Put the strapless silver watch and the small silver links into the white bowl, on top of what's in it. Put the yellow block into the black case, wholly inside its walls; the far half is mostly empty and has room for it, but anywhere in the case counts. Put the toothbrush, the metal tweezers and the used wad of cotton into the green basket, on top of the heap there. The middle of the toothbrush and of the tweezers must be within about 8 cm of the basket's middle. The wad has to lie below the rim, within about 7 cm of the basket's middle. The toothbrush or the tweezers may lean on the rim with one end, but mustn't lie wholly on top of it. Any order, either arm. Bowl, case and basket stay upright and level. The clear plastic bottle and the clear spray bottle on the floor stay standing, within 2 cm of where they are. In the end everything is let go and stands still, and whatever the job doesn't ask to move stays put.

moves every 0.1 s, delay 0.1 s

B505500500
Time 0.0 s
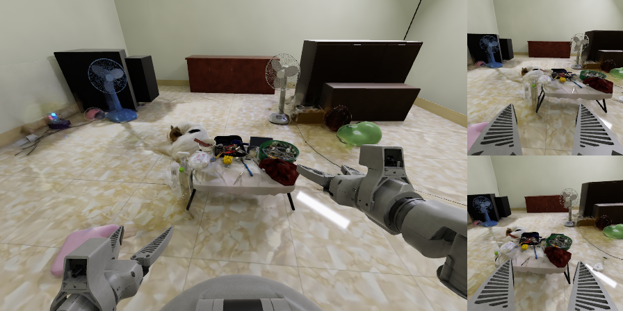C533 R557580358491536593600506508119e612585222 L440609328501534594600498499119e438558164 E500533

B510501503
B515502505
B519502506
B521503507
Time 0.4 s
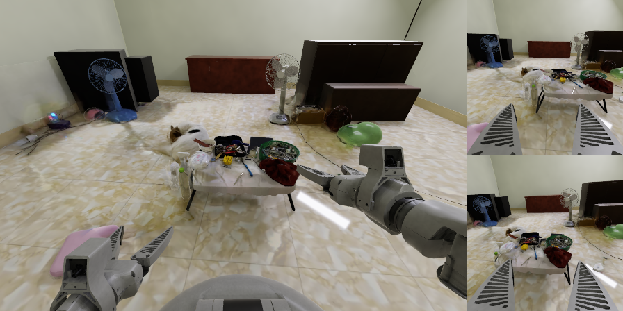C533 R557580358491536593600506508119e612585223 L440609328501534594600498499119e438558164 E500533

B522503508
B522503508
B522503508
B522504508
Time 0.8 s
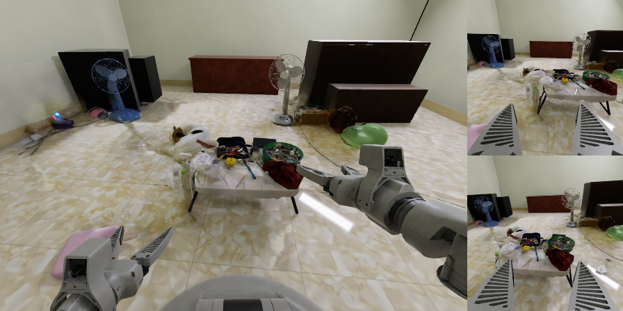C534 R561583358492536593600506506119e614588221 L444612329502534594600498498119e439561166 E500533

B522504508
B523504507
B523504508
B523503508
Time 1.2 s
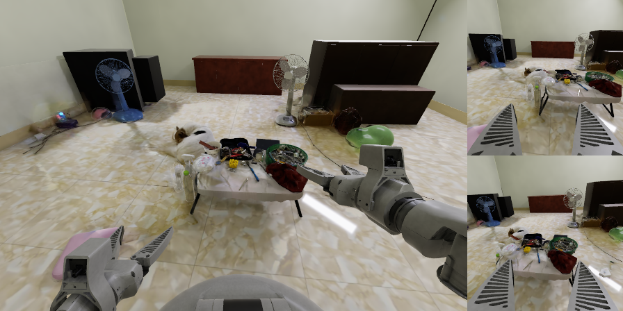C533 R559577359491536593600506507119e614582223 L443606329501534594600498499119e440555165 E500533

B523503508
B522503508
B522503507
B522504507
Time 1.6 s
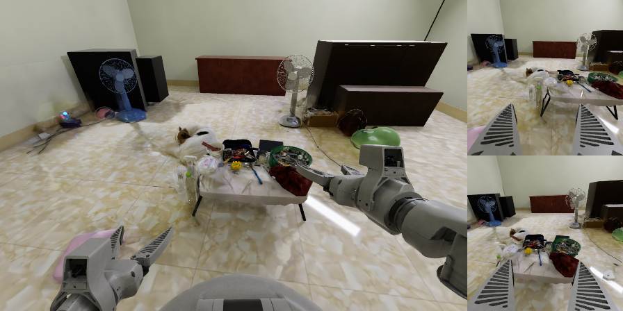C533 R564584358493536593600506506119e616589221 L447613331503534594600498497119e441563167 E500533

B522504507
B523504508
B523504508
B523503508
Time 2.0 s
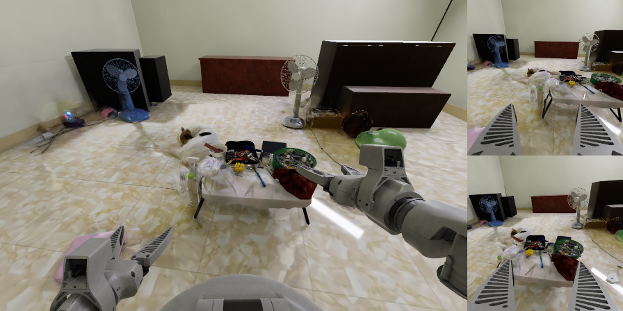C533 R560579358492536593600506507119e614584222 L443608329502534594600498499119e439557165 E500533

B523503508
B522503508
B522503508
B522504508
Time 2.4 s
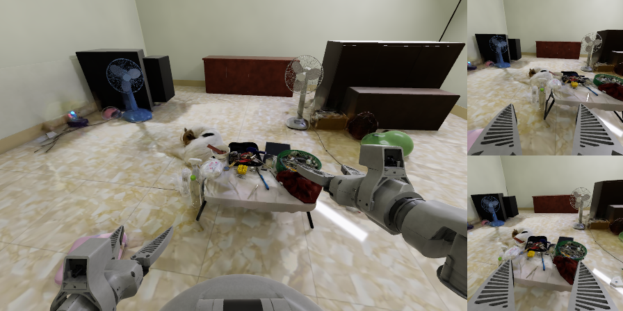C533 R561581355491536593600506507119e616586219 L445610326501534594600498499119e442559162 E500533

B522504507
B522504507
B523503508
B523503508
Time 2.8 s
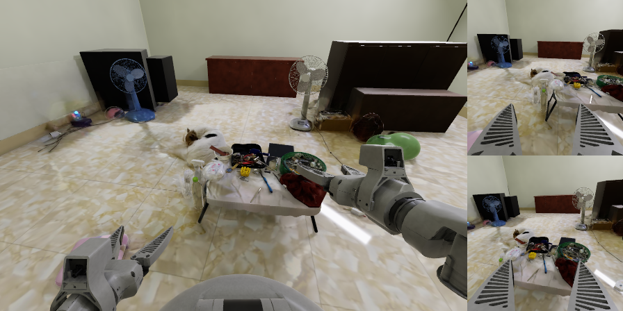C534 R564578359491536593600506508119e619583224 L447607329501534594600498499119e445557165 E500533

B523503508
B523503508
B523503507
B522503508
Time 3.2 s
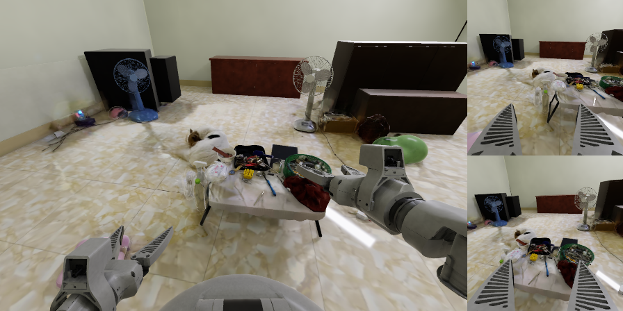C533 R563577363490536593599506508119e619582227 L447606332500534594600498500119e446555168 E500533

B522504508
B522504508
B522504507
B523503507
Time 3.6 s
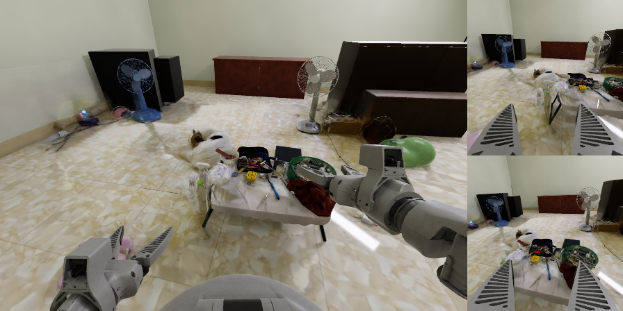C533 R560579357492536593600506507119e614584221 L443608328502534594600498499119e439557164 E500533

B523503507
B523503508
B523503508
B523503508
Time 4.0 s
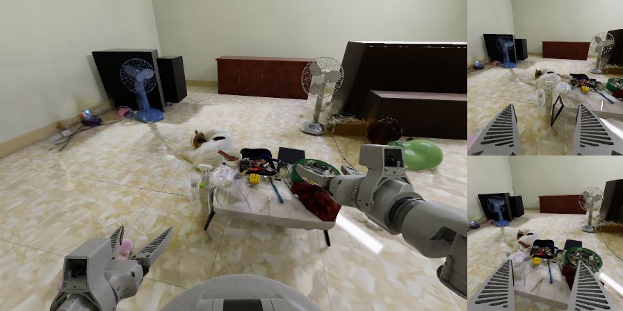C533 R561579358492536593600506507119e615584221 L444608329502534594600498498119e440557165 E500533

B522503508
B522503508
B522504508
B522504508
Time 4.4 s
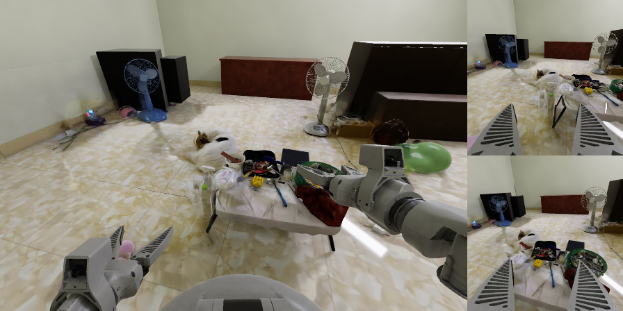C533 R560578356491536593600506507119e614583220 L443607327502534594600498499119e439557163 E500533

B523504508
B523503507
B523503507
B523503508
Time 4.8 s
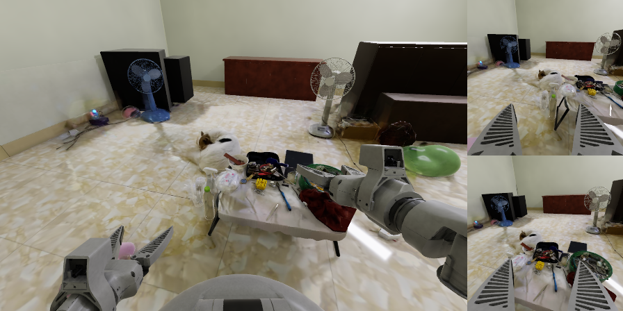C533 R561578358491536593600506507119e615583222 L444607329502534594600498499119e441557165 E500533

B523503508
B523503508
B522503508
B522503507
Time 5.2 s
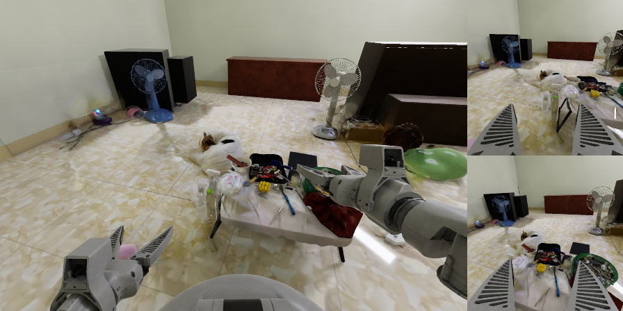C533 R559580358491536593600506507119e612585222 L442609329502534594600498499119e438558165 E500533

B522503508
B522503508
B523503508
B523503508
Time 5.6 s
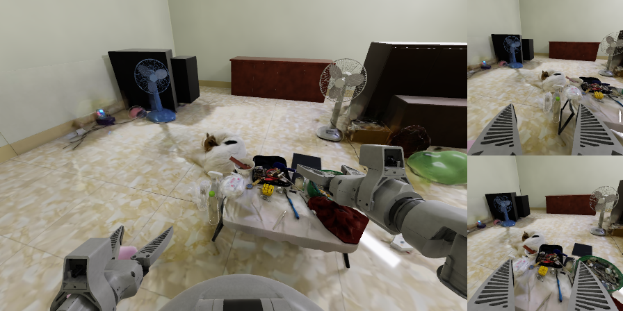C534 R561581357490536593599506509119e618586222 L445610326500534594600498500119e444559162 E500533

B523503507
B523503507
B523503507
B523503508
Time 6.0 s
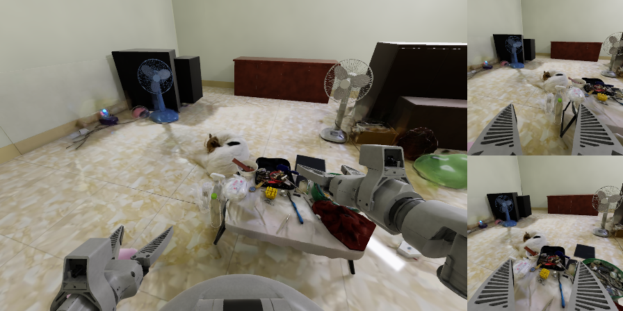C533 R559580356492536593600506506119e612585220 L442609328503534594600498498119e437558164 E500533

B522503508
B522504508
B522504508
B522503508
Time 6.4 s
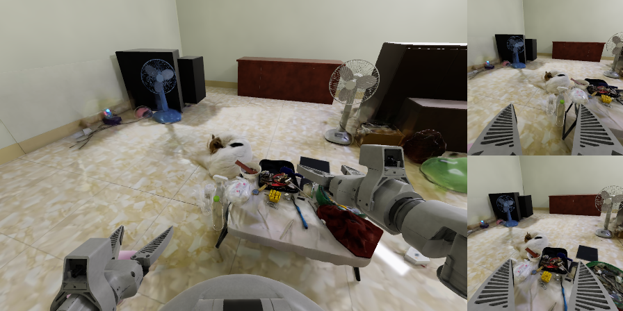C532 R559581359491536593600506507119e614586223 L443610329501534594600498499119e440559165 E500533

B523503508
B523503508
B523503507
B523503507
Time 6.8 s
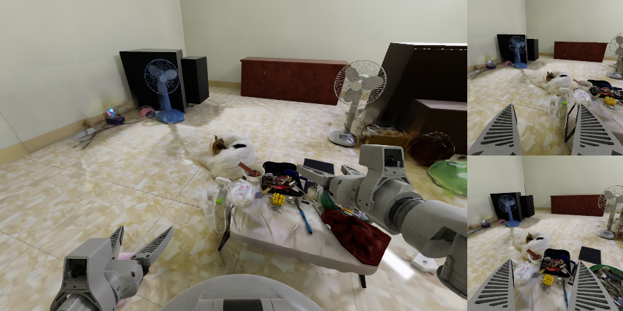C533 R565579359492536593600506507119e619584223 L448608330502534594600498499119e444557166 E500533

B523503508
B523503508
B523503508
B522503508
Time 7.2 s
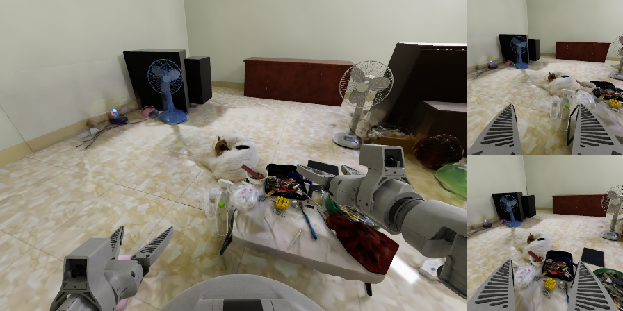C533 R559581354491536593600506508119e614586218 L443610324501534594600498500119e440559160 E500533

B522503507
B522503507
B522503508
B523503508
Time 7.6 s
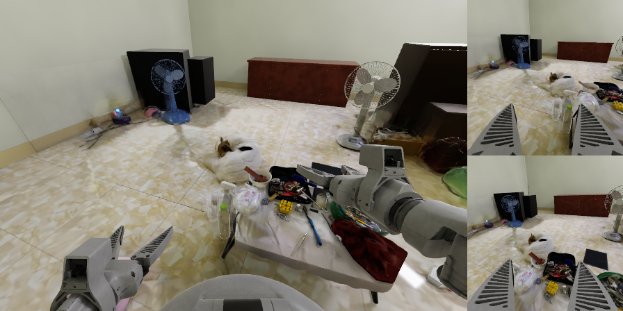C533 R557580361490536593599506508119e613585226 L441609331500534594600498500119e440558167 E500533

B523503508
B523503508
B523503508
B523503507
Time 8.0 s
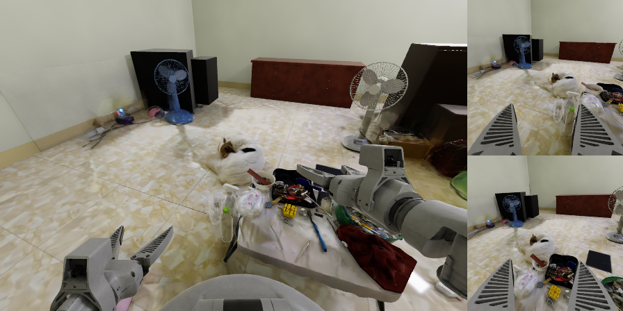C533 R559578357491536593600506507119e614583221 L443607328502534594600498499119e439557164 E500533

B523503507
B522503508
B522503508
B522503508
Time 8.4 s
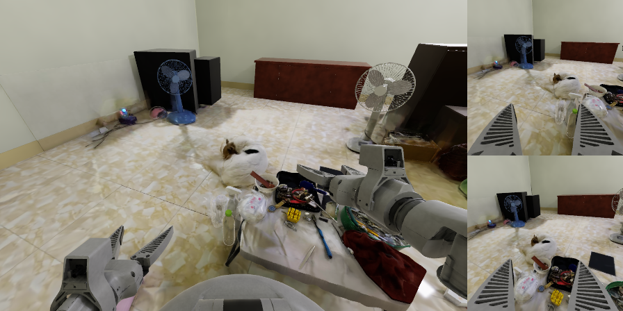C534 R562582356492536593600506507119e616587220 L445611327502534594600498499119e441560163 E500533

B522503508
B523503508
B523503508
B523503507
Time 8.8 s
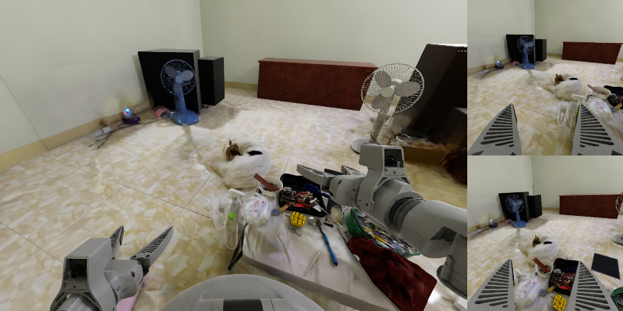C533 R562582359492536593600506507119e616587223 L446611330502534594600498499119e442560166 E500533

B523503507
B523503507
B523503508
B518502506
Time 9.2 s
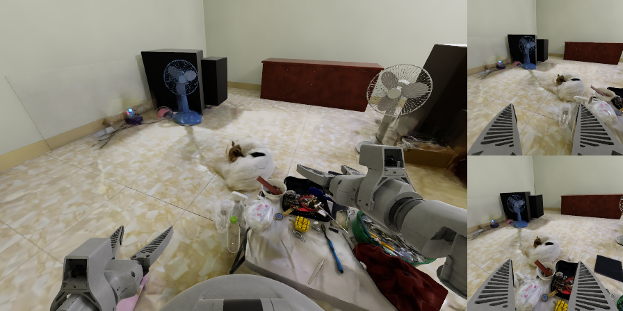C534 R560580357491536593600506507119e615585221 L444609327501534594600498499119e441558163 E500533

B513501503
B508501502
hold
hold
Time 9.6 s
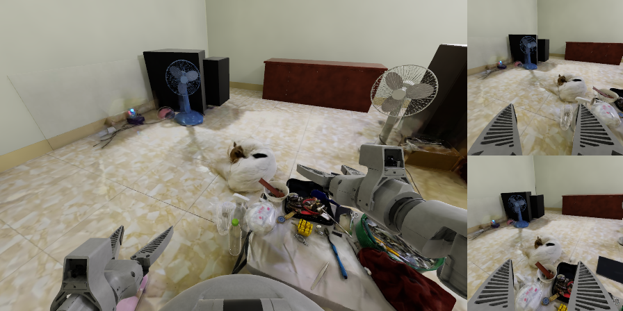C534 R556581357491536593600506507119e610586221 L439610328502534594600498499119e435559164 E500533

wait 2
R499500502e500500501
R497501506500499501500e500501503
R495502513501497502500e500502506
R492502520502496503500e500503508
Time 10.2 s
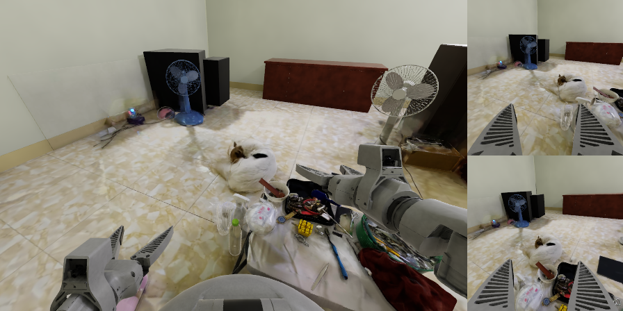C534 R555582359490536593599507508119e610586222 L439610328502534594600498499119e435559164 E500533

R491504526502495504500e500504513
R489504531502493504500e501504518
R488506535503493503500e501504520
R487508538503492502500e502503523
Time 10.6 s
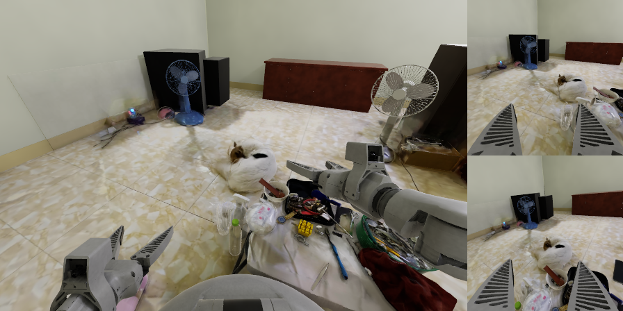C534 R550585368480534592598512517119e610588227 L439610328502534594600498499119e435559164 E500533

R485511538503490502500e502502524
R486514538503489500500e502501525
R487519536503488498500e503500526
R488523534503488497500e503498527
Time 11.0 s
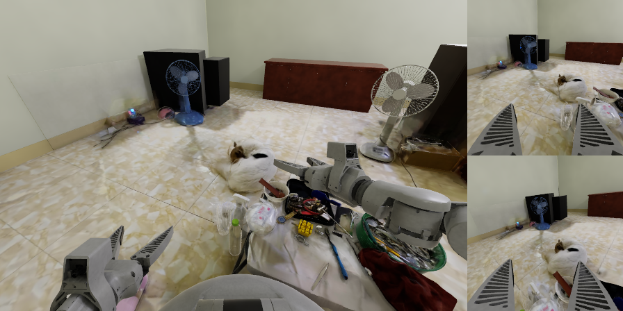C534 R542593382465531588594513533119e610589236 L439610328502534594600498499119e435559164 E500533

R490529531502487495500e503497527
R494534526500486493500e504495528
R499539521499486492500e504494527
R504543515499486491500e505492525
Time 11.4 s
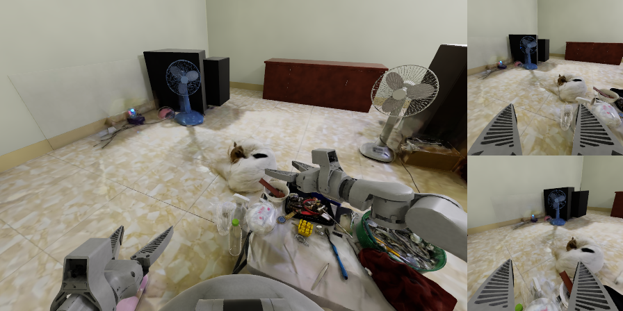C534 R537608391450534580586506551119e611588246 L439610328502534594600498499119e435559164 E500533

R511548509498485489500e505491523
R518550503496485488500e505490523
R525550497494486488500e505489521
R532549492493488487500e505489519
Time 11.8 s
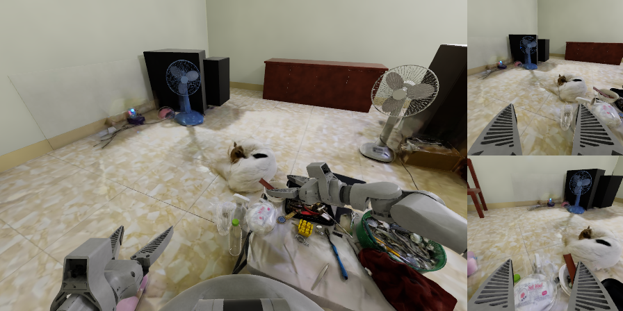C534 R540631391440547564572499569119e613585254 L439610328502534594600498499119e435559164 E500533

R538547488493489487500e505489516
R541543483492489488500e505489514
R543537481492491489500e505489513
R543531481492493491500e504490511
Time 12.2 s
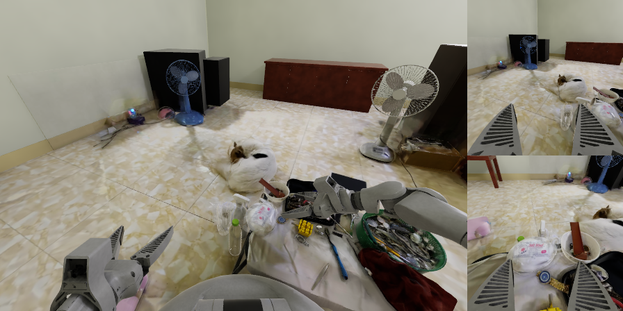C534 R554652383440565547559497580119e615581260 L439610328502534594600498499119e435559164 E500533

R539526481492494492500e503492509
R534519485494495493500e502493508
R525511489496496495500e502495506
R516505494498498497500e501497503
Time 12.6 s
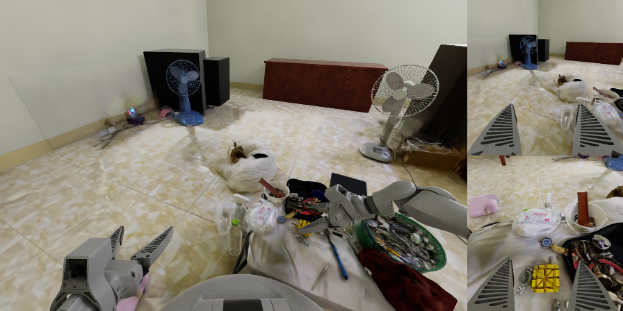C534 R568663375444575534552500585119e616578263 L439610328502534594600498499119e435559164 E500533

R507501499e501498502
R502500500
hold
hold
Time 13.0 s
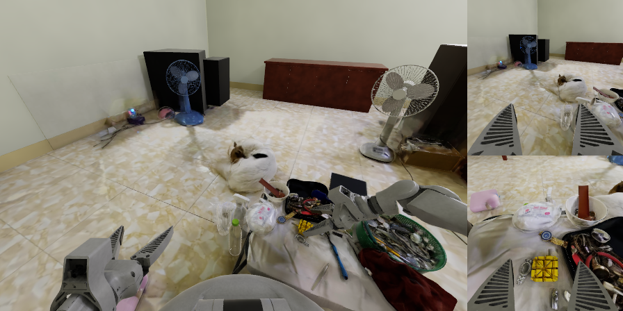C534 R571664374445577533551500586119e616577263 L439610328502534594600498499119e435559164 E500533

hold
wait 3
R500502500500500500460
R500504500500500500460
R499509501500500500476
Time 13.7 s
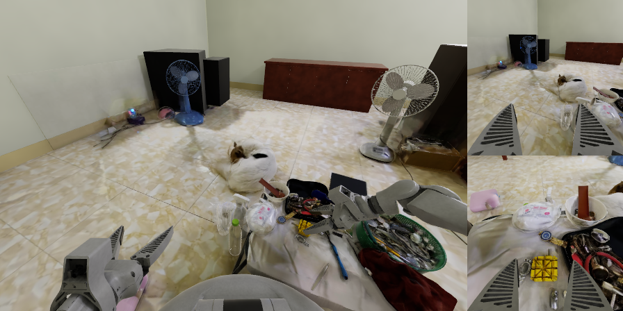C534 R571664374445577533551500586086e616577263 L439610328502534594600498499119e435559164 E500533

R498514501
R497515501500501500500
R498515501
R498516500
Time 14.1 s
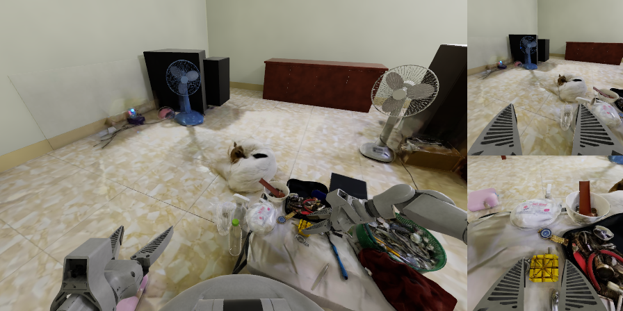C534 R570669375445577533552500586074e614580264 L439610328502534594600498499119e435559164 E500533

R498514500
R498509501500501500496
R500506501
R500505499500500500475
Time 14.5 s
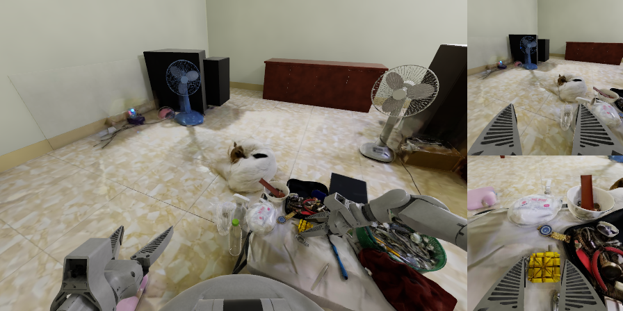C534 R570673375445577534552500585071e612582264 L439610328502534594600498499119e435559164 E500533

R500504499500500500478
R500503499500500499487
R500503498499500499487
R500503498499500500487
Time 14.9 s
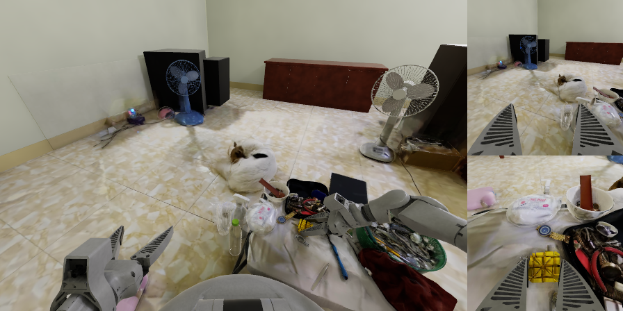C534 R569673375445576534552499585062e612582265 L439610328502534594600498499119e435559164 E500533

R501497497
R501491498
R500486498
R500487498
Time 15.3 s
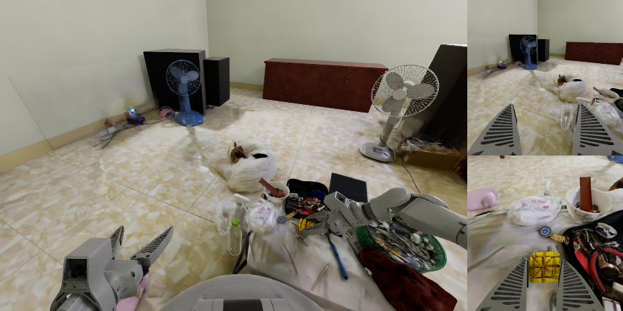C534 R569671375445576534552500585062e613581264 L439610328502534594600498499119e435559164 E500533

R501488498
R501488498
R501487498
R500487497
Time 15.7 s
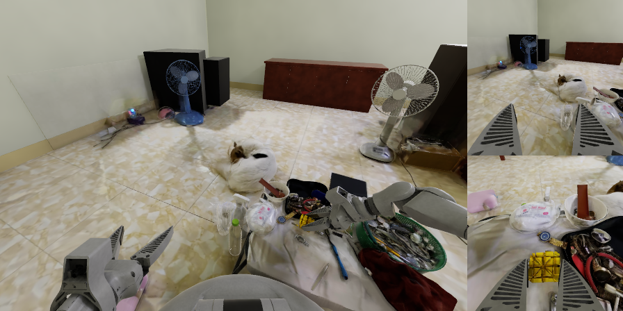C534 R569665375445576534552500585062e615578264 L439610328502534594600498499119e435559164 E500533

R500489497
R501495498
R501500498
hold
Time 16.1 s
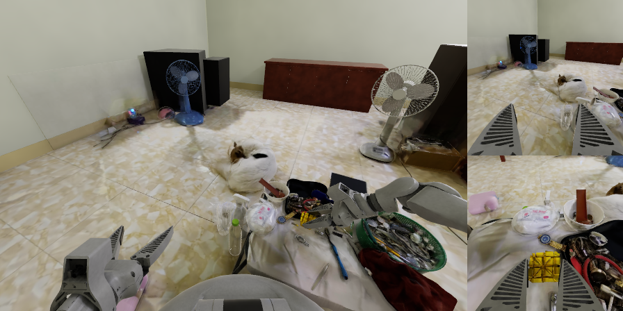C534 R569661375445577534552500585062e617576263 L439610328502534594600498499119e435559164 E500533

hold
hold
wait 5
R500499505501501500490e500500501
R500498518502505501490e498502504
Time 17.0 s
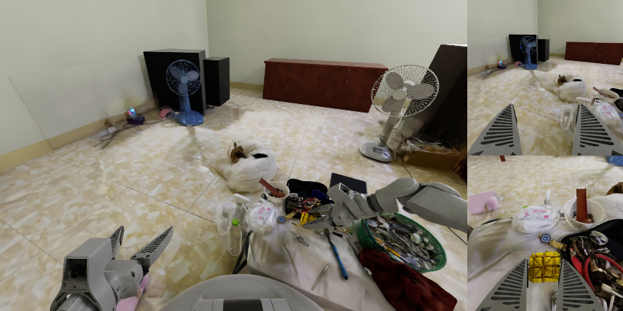C534 R570662375445577534553500585062e617576263 L439610328502534594600498499119e435559164 E500533

R501496535504511502490e494504509
R503492551506516503490e491506514
R505492560506519504490e489507518
R509492565506522503490e486506523
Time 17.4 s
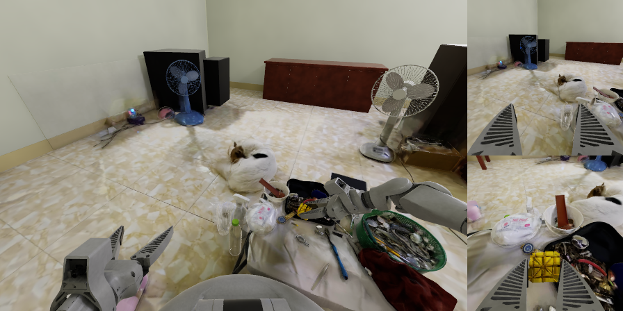C534 R570661389450573547567498575062e614578267 L439610328502534594600498499119e435559164 E500533

R513490567505524502490e484505526
R515491562504524502490e483504528
R516493556502523501490e482502529
R517494548501521499490e482499530
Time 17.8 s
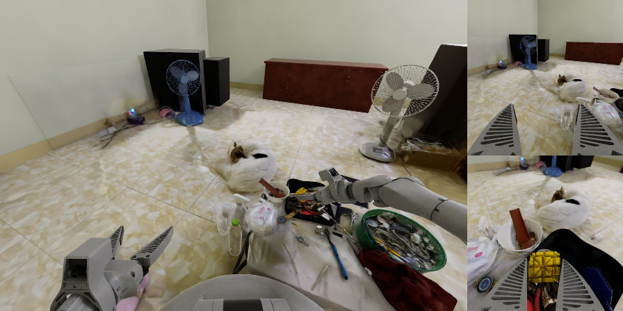C534 R577660413467569565588497548062e608580275 L439610328502534594600498499119e435559164 E500533

R515493540500519498490e483497528
R513493531500516497490e484496525
R511494524499513497490e487496521
R508495516499509497490e489496517
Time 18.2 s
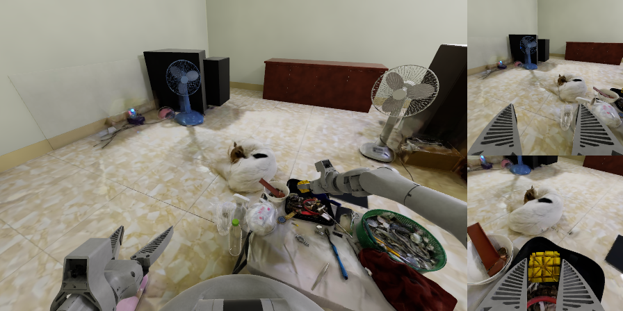C534 R583660426487570570597495524062e602580285 L439610328502534594600498499119e435559164 E500533

R504494511500505498490e494497511
R500496506e497498505
R500497503
R501498502
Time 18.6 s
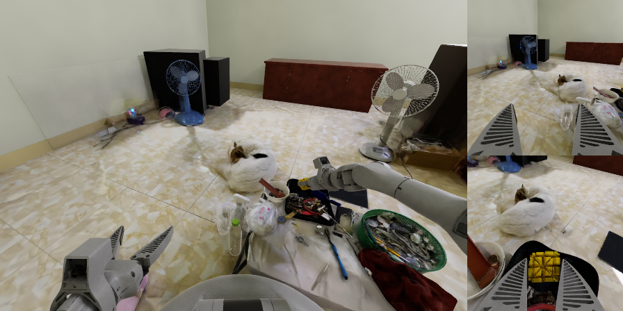C534 R585659429493571570598493517062e600579288 L439610328502534594600498499119e435559164 E500533

R501498502
R500498502
R500498502
R500499502
R501499502
R501498502
R500498502
R500498502
R500498502
R500498502
hold
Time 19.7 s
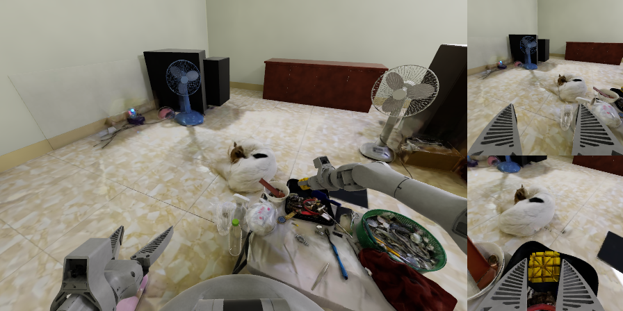C534 R585659429493571570598493517062e600579288 L439610328502534594600498499119e435559164 E500533

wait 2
R500506500
R500512500
R499515500
R499515499
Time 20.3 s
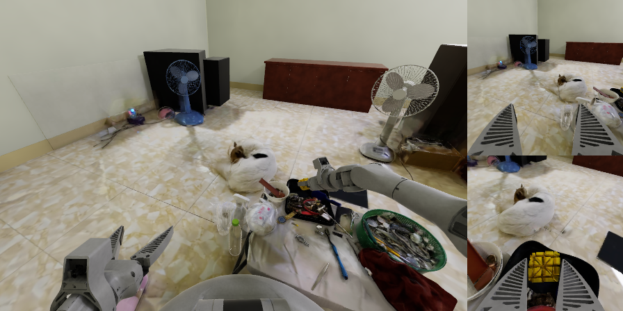C534 R585661430493571571598493517062e599579289 L439610328502534594600498499119e435559164 E500533

R499517498
R500518498
R499518498
R499514498
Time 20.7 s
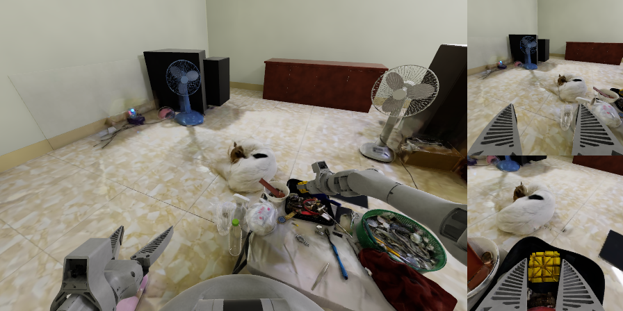C534 R585666430493570571598493517062e596581289 L439610328502534594600498499119e435559164 E500533

R499511497
R499507498500500500514
R499505498499500500509
R500504498499500500507
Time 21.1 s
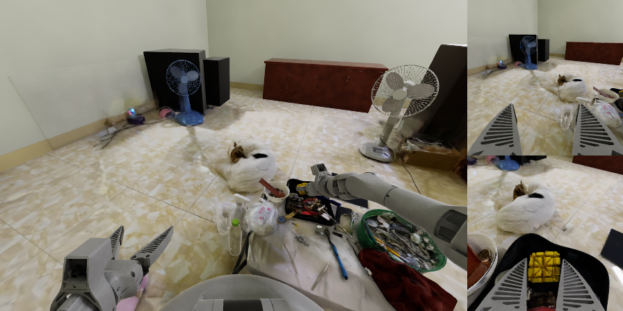C534 R585669430493570571598493517066e595582290 L439610328502534594600498499119e435559164 E500533

R500503498
hold
hold
R500495498
R499489497
